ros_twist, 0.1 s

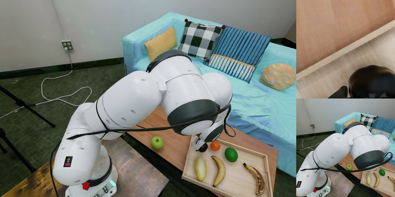R 489 -267 33, 0 0 -100, 98 -18 0, 59. Camera -72 -304 889, 55 44 -71, 65 -76 3

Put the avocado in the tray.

twist: {linear: {x: 0.000, y: 0.000, z: 0.000}, angular: {x: 0.00, y: 0.00, z: 0.00}}
gripper: {position: 0.079}
